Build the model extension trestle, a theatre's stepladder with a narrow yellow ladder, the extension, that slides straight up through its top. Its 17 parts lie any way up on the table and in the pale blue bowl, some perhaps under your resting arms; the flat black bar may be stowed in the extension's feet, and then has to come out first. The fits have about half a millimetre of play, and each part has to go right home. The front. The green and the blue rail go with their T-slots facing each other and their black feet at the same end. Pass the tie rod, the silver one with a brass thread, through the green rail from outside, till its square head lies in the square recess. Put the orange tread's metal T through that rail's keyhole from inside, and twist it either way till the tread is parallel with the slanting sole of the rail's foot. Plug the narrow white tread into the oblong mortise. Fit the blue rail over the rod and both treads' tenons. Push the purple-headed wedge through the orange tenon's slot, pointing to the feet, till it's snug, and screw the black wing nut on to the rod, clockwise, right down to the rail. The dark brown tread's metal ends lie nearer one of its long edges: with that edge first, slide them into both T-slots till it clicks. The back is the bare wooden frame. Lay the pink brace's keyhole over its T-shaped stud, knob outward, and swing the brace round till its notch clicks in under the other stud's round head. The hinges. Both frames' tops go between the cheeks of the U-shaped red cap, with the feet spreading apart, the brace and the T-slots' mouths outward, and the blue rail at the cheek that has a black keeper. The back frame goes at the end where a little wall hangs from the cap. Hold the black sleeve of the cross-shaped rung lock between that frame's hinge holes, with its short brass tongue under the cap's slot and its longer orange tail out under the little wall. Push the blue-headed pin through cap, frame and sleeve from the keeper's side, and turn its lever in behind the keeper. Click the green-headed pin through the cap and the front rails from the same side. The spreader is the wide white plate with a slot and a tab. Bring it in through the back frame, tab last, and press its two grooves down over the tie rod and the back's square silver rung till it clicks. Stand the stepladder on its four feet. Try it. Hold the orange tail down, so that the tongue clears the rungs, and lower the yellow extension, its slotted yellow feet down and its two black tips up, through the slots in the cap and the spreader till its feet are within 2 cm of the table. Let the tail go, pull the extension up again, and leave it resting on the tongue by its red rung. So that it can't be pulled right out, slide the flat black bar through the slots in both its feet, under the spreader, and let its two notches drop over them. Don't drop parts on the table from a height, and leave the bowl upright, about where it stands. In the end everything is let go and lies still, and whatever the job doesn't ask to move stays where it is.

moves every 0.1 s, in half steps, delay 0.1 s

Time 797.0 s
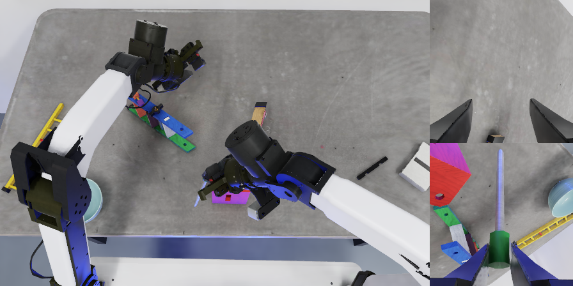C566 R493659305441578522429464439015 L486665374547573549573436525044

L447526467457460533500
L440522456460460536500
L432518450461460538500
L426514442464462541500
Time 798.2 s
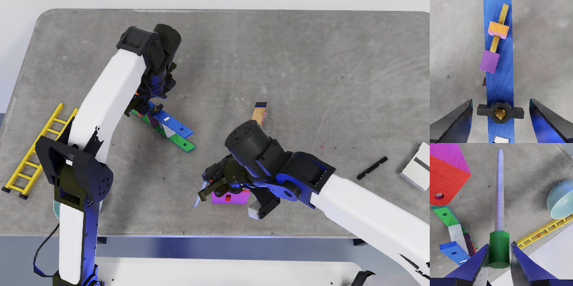C566 R493659305441578521430464439015 L458675356481597515562500578044

L492502502
L492502500
L492502500
L492502500
L492502500
L492502500
L494502500
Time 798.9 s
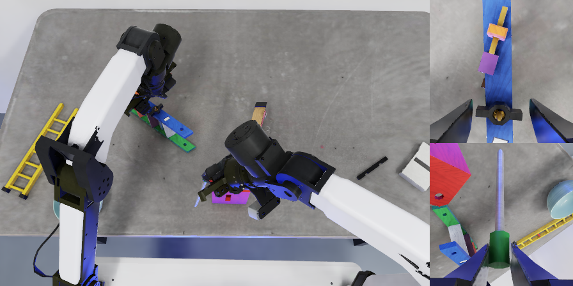C566 R493659305441578521430464439015 L458675356480597516562500578044

L496502501
hold
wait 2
L495516504
L491528507
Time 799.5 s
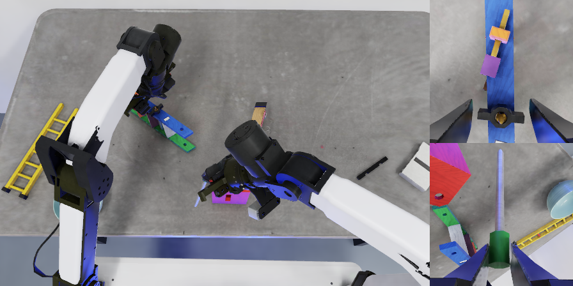C566 R493659305441578521430464439015 L457677356479597515562501579044

L491526507
L496518507
L497516505
L497516505
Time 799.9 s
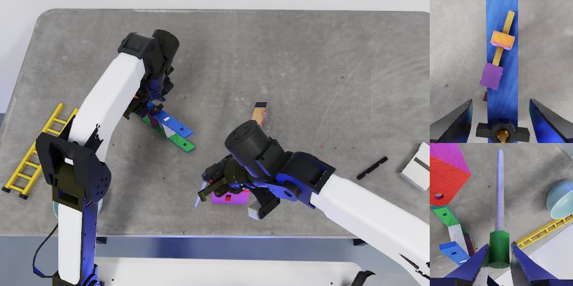C566 R493659305441578521430464439015 L456681357479597515561501579044

L497514505
L499510504
L499512502
L499512502
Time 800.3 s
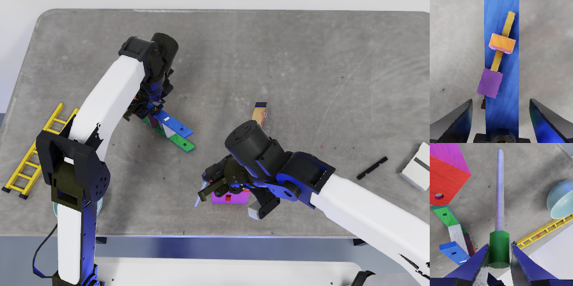C566 R493659305441578521430464439015 L455684358479597515561501579044

L499512502
L499506502
hold
L500500500500502500460
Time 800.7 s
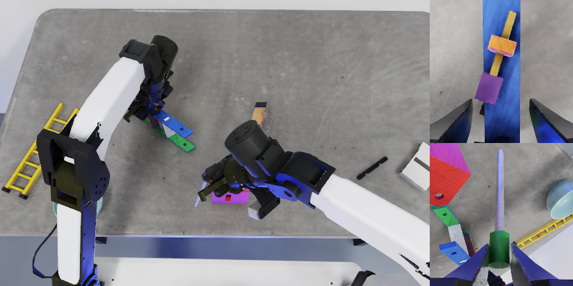C566 R493659305441578521430464439015 L455685358479597515561501579044

L500500500500502500460
L500498500500502500469
L502500499500502500475
L502500499500502500475
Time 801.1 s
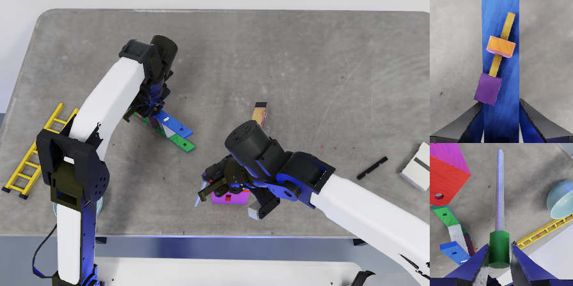C566 R493659305441578521430464439015 L455685358479596515562501579026

L502500499500500500475
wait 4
L502498499
L502496499
L500492500
L501490502
L501490502
L501490502
L503482497501506498490
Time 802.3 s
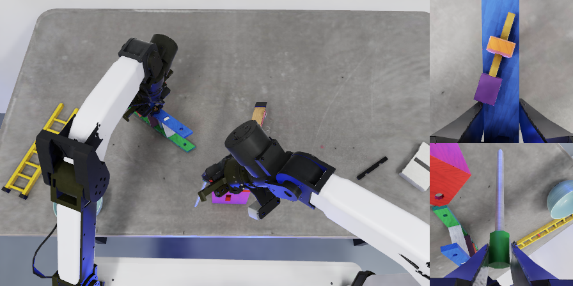C566 R493659305441578521430464439015 L455683358479596515562501579026

L506470492501510498490
L517468479503526497490
L524470468503538497490
L534480466505546496490
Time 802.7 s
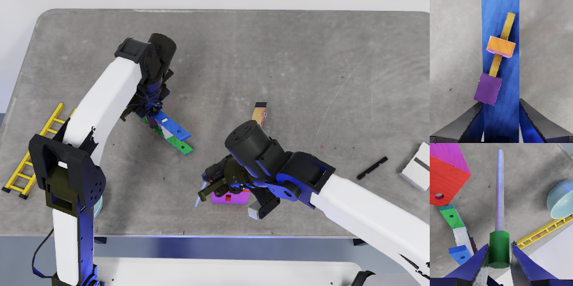C566 R493659305441578521430464439015 L457679353482597518574501568026

L538490471507548494490
L540496470507548494490
L542498472507548494490
L550502472507546494490
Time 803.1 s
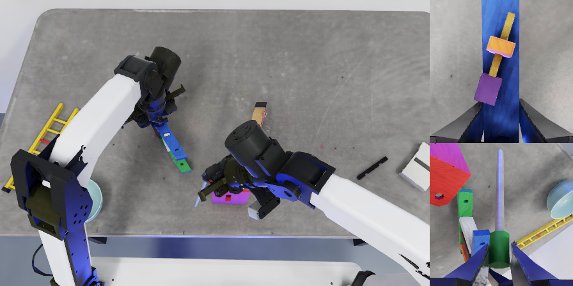C566 R493659305441578521430464439015 L463679345490597524590498544026

L555504472507542494490
L539500483507526494490
L535498490507516494490
L533498493505512496490
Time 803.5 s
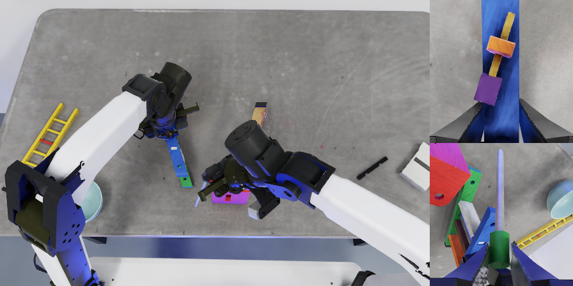C566 R493659305441578521430464439015 L469681341496596526595496530026

L533500493503510497490
L530500496503506497490
L523500500
L521500500
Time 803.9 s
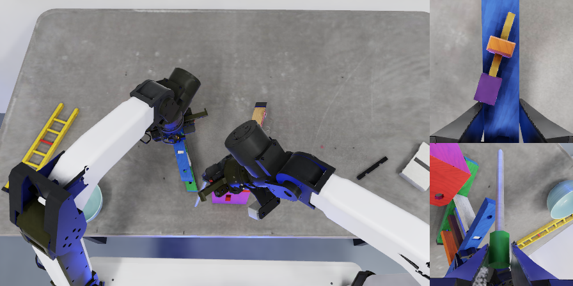C566 R493659305441578521430464439016 L475681339498596527597495525026

L517500502
L518500503
L519498507
L521498507
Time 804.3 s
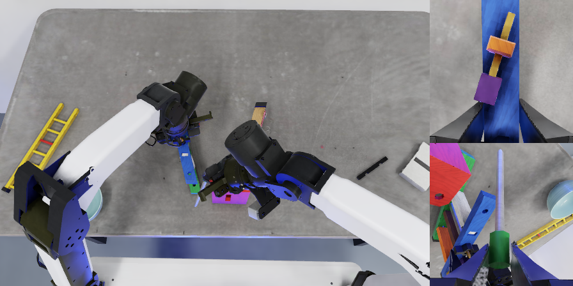C566 R493659305441578521430464439016 L477683338497596526597496525026

L515494508
L508492508
L505492509
L505492509
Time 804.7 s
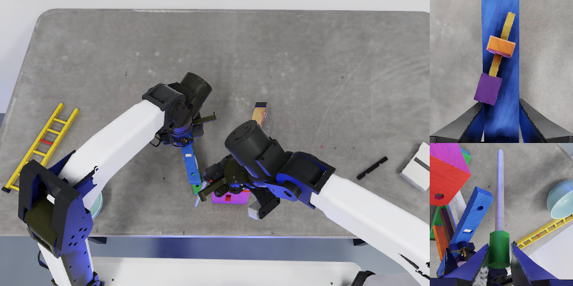C566 R493659305441578521430464439016 L479683338498596527597495525026

L505492509
L504492507
L504494507
L504494507
L504494507
L504494507
L504494507
L504494507
L502494506
L501496504
hold
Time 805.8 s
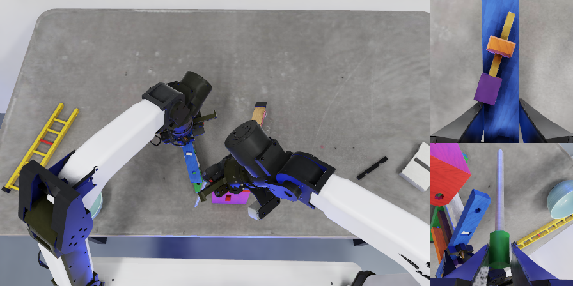C566 R493659305441578521430464439016 L479682339498596528597494525026

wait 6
L504502499
L508502498
L512502499499500498490
L514502498
L510502497
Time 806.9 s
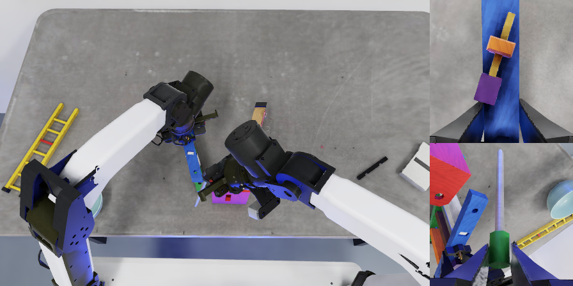C566 R493659305441578521430464439016 L480682339498596528597494525026

L505500496
L508500498
L512500499
L514502498
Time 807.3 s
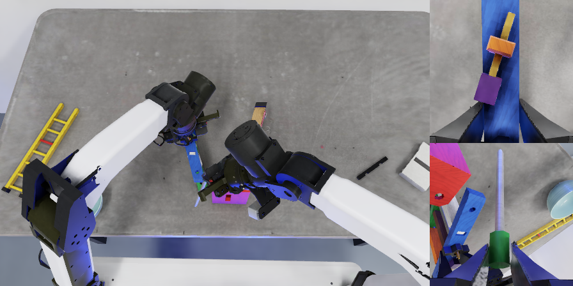C566 R493659305441578521430464439016 L482682339499596528597494525026

L513502496
L511504495
L507506496
L506508498499498502490
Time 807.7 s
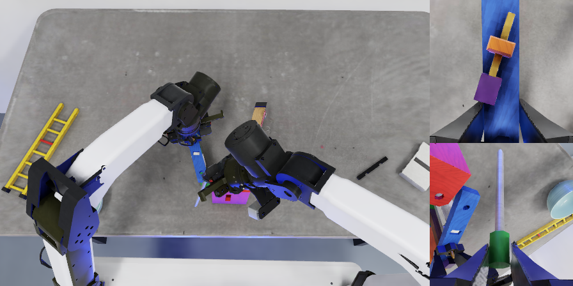C566 R493659305441578521430464439016 L483683339499596528597494525026

L506508500499498504490
L508504500498500507490
L510500499496500509490
L510500499494500510490
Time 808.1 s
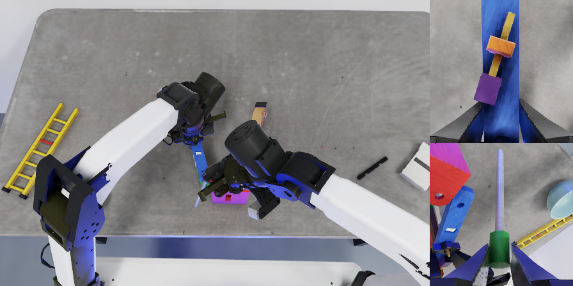C566 R493659305441578521430464439016 L485683340496596527597497526026

L508500498494500510490
L509500493497500505490
L509500493
L507500494
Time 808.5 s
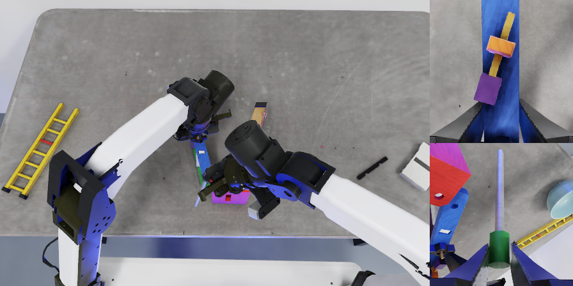C566 R493659305441578521430464439016 L486683340492596526597501526026

L505502495
L503502495
L503502495
L503502495
L503502495
L503502495
L503502497
L503502497
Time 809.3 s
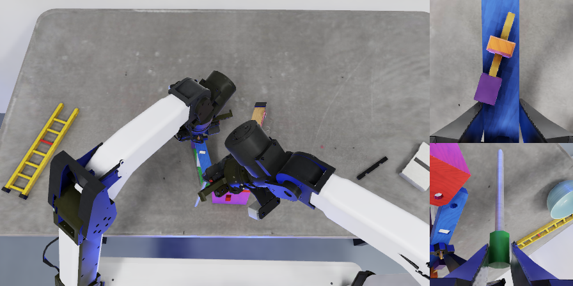C566 R493659305441578521430464439016 L487683339491596526597502526026

L503502497
L501502498
hold
hold
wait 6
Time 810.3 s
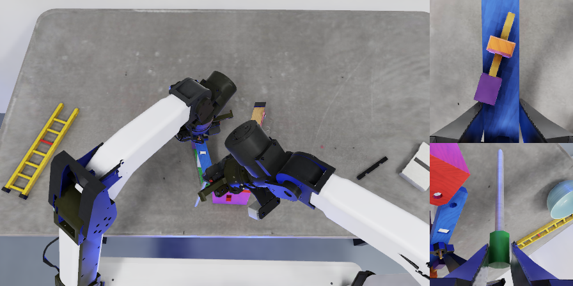C566 R493659305441578521430464439016 L487683339492596526597501526026

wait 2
L504502499497500497490
L508506498496502493490
L513504496496502493490
L517502495498502492490
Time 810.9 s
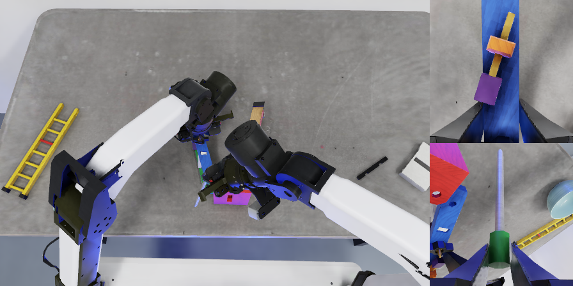C566 R493659305441578521430464439016 L488684339494597524597500525026

L512500499
L514498498
L515498496
L512498499
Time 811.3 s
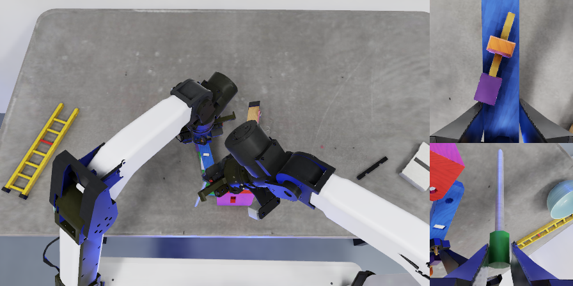C566 R493659305441578521430464439016 L489684338495597524597499525026

L514496498
L515496496
L513496496
L513496496501500502490
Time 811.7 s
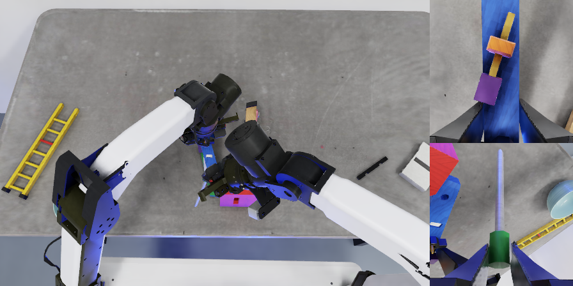C566 R493659305441578521430464439016 L492684337496597524597498525026

L513496496501500504490
L510496497
L502496499
L499496502
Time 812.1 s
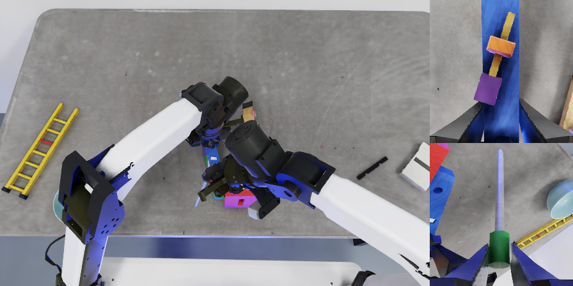C566 R493659305441578521430464439016 L494684336495597523597499524026

L499496502
L497496503
L497496503
L497496503
L499496504
L499496502
L497496503
L497496505
L499496504
L499496502
L499496502
L497496505
L497496505
L499496502
L499496502
L497496505
L497496505
L499496502
L499496502
L497496505
L497496505
L499496502
L499496502
R499512496499516496490 L493496504
R498522492497530490490 L487496504
R498528492497540490490 L482496503
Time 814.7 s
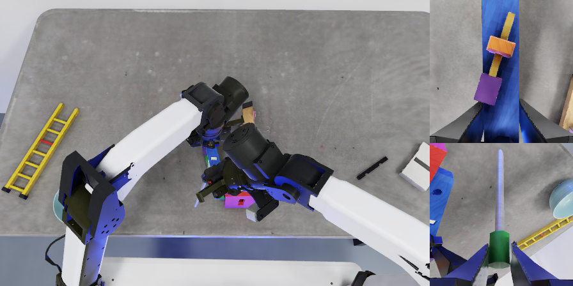C566 R492661303445580525425466444016 L494684336495597523597499524026

R501530496498544492490 L478494504
R501532498499544496490 L480492501504498499490
R501530498501544498490 L482492501505496496490
R499526498504542501490 L485490500507496496490
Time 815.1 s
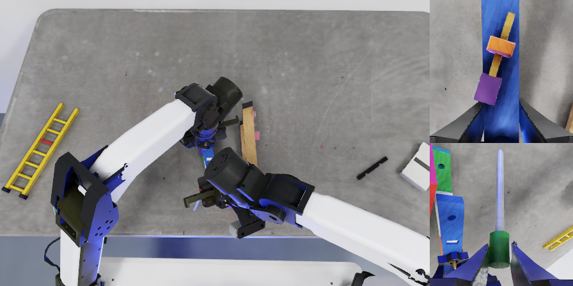C566 R492667302457582538411470465016 L490684335496597523597498526026

R499520496505536503490 L487490504507496496490
R499516498505530503490 L488490503505498496490
R501510502503520503490 L491492505
R501510502503518503490 L492494502504498499490
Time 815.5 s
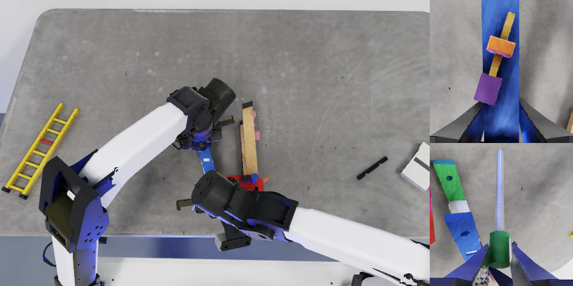C566 R492670301465581548406470481016 L489683335498597525596495527026

R499512498505520505490 L490494503505498496490
R498514494507522504490 L490492503505498496490
R499514498505520505490 L491490505505498496490
R501506502503514503490 L493492506
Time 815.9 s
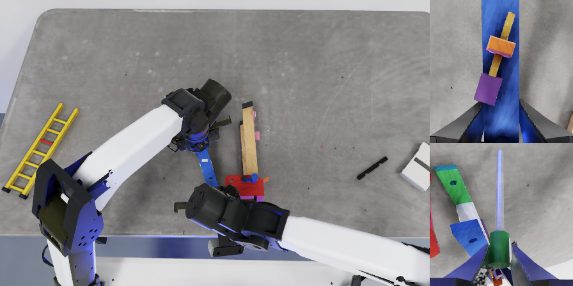C566 R492672299469578554405469490016 L488683334500597526596492528026

R501502502502508501490 L495494505
L497494505
L497494503
L497494503
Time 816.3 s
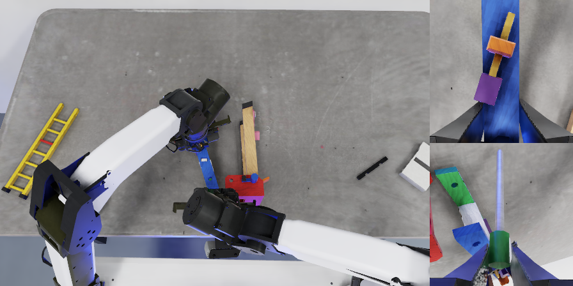C566 R492673299470578555405469492016 L488683335500596526596492528026

L497494503
L497494505
L497494505
L497496503
L497496503
L497496503
L497496505
L497496505
L497496503
L497496503
L497496505
L497496505
L497498503
L497498503
L497496505
L497496505
L497498503
L497496503
L497496503
L497498503
L501498504
L505496505
L508496506504500499490
L508498506
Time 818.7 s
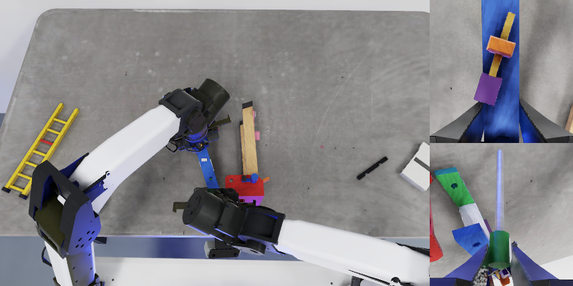C566 R492673300470578555405469493016 L488682335501596527595491528026

L510500506503498497490
L510500506
L507500504
L503500503
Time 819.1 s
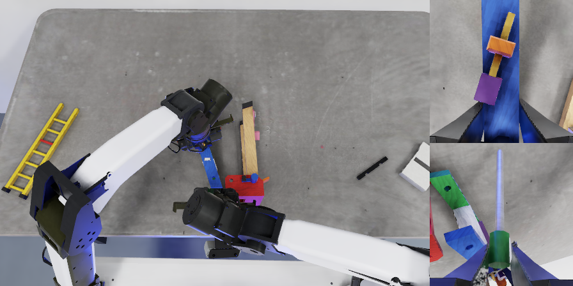C566 R492673300470578555405469493016 L490683335502596528595490529026

L503498503
L501498504
L501500504
L502504506
L502506506
L501508504
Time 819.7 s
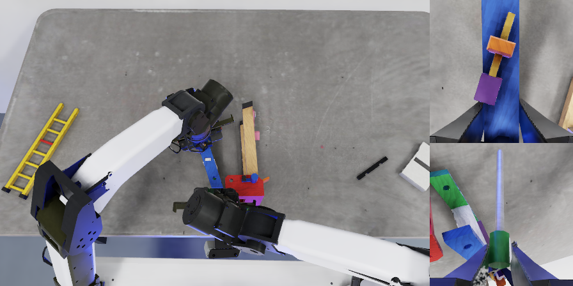C566 R492673300470578555405469493016 L490683335502596528595489529026

L501508502
L501506502
L501502502
hold
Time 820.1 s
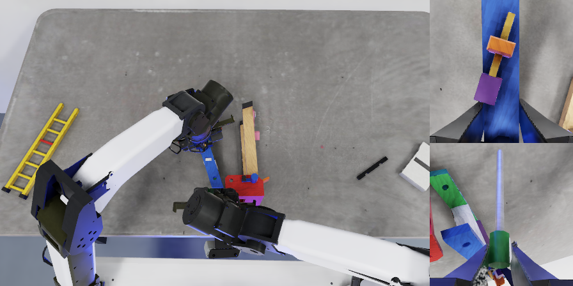C566 R492673300470578555405469493016 L490683335502596528595489529026

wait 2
L501502502499500504490
L503502503498500509490
L503500503499500511490
L503498503499500511490
L501498504499498511490
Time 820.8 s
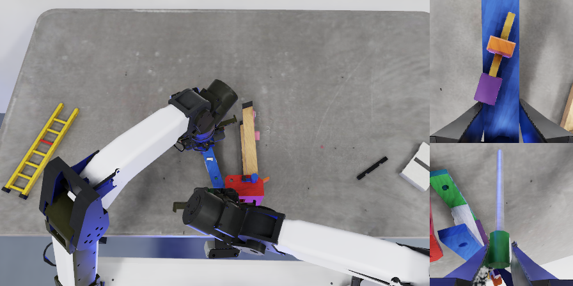C566 R492673300470578555405469493016 L491684336498596527596494529026

L501500502499498511490
L501498502498498509490
L501498504498500509490
L502500501500500506490
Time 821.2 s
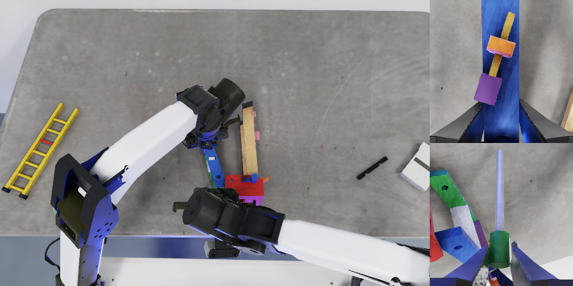C566 R492673300470578555405469493016 L492683336494597525596498529026

L502500499
L502498501
L504500501
hold
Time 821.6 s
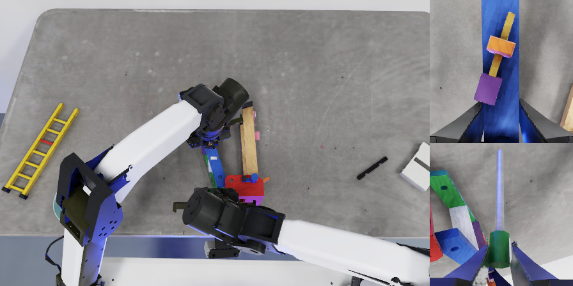C566 R492673300470578555405469493016 L493683336493596526596499529026

hold
hold
hold
hold
hold
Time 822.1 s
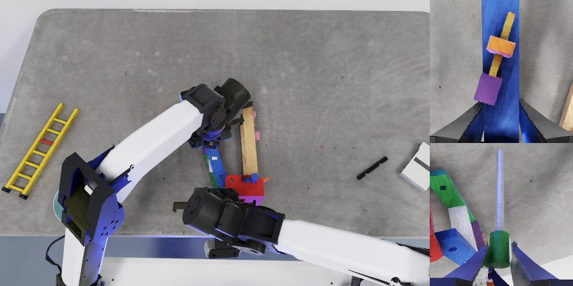C566 R492673300470578555405469493016 L493683336493596526596500529026

hold
L501500502
L504498501501500498490
L508498500
L513500496
L515500496
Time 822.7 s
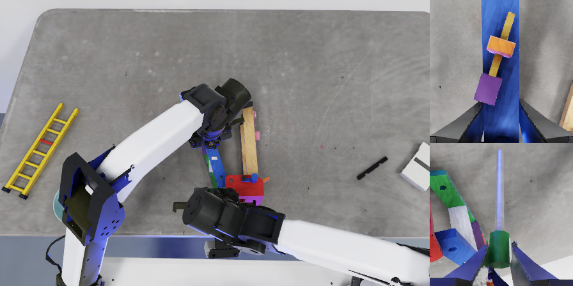C566 R492673300470578555405469493016 L494683336492596526596500529026

L517500493
L521502492
L523502492
L518504491
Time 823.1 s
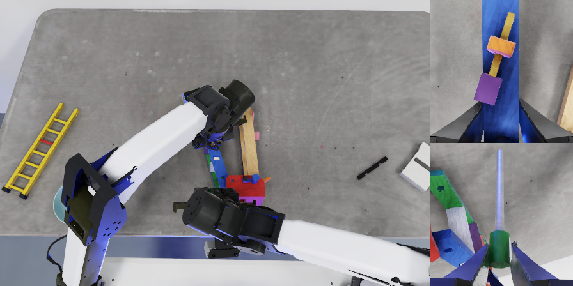C566 R492673300470578555405469493016 L496683335491596528596500529026

L514504492
L510504493
L510504493
L510504493
L510504493
L510504493
L509504495
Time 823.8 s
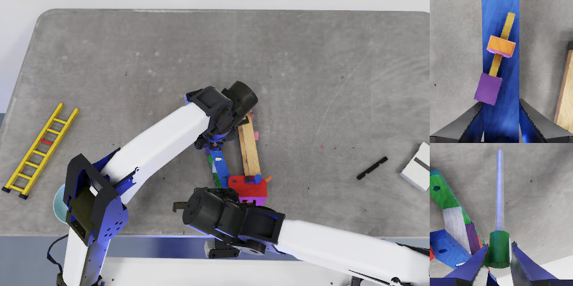C566 R492673300470578555405469493016 L496683335491596528596500529026

L506502498
hold
hold
hold
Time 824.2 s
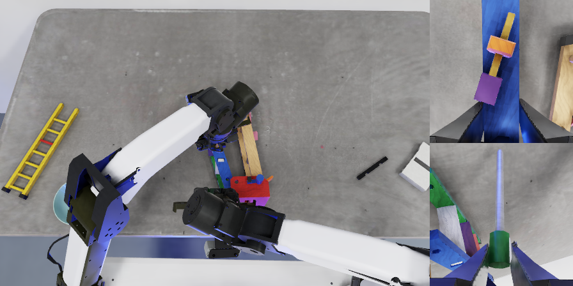C566 R492673300470578555405469493016 L497683334493596526596499529026

hold
L498500501
L498500501502500499490
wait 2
L502500499
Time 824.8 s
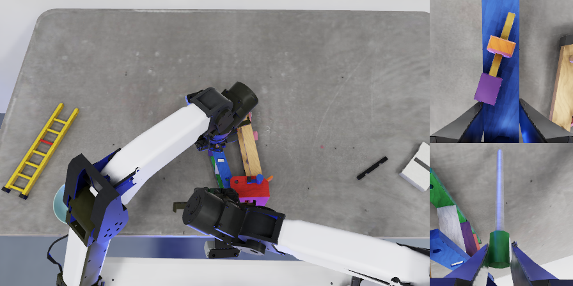C566 R492673300470578555405469493016 L497683334494596527596498529026

L506500498
L508500498
L510500497
L510500497
L512502499
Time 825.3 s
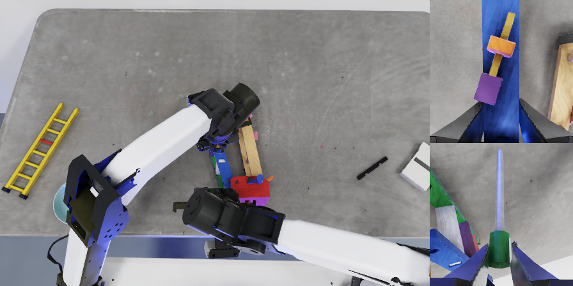C566 R492673300470578555405469493016 L498683334494596527596498529026

L510502499
L508502498
L506502498
L506502500
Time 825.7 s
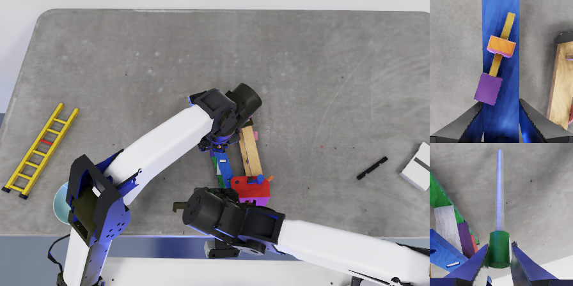C566 R492673300470578555405469493016 L499683334493596527596499529026

L506502498
L506502498
L506502500
L506502500
L506502498
L506502498
L506502498
L506502498
L506502500
L506502500
L504502501
L504502499
L504502501
L504502501
L504502501
L504502501
L504502501
L504502501
hold
L506500498
L507500496501498498490
L509498495
L511498495501496498490
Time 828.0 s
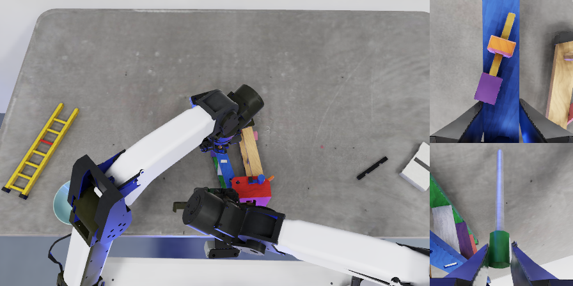C566 R492673300470578555405469493016 L500683334493596528595498530026

L509498495
L509496495502496499490
L503496497
L499496498
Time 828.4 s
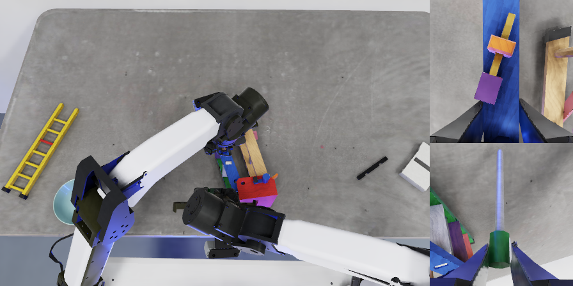C566 R492673300470578555405469493016 L502683333493596529595497532026

L498496499
L498496499
L498496501
L498496501
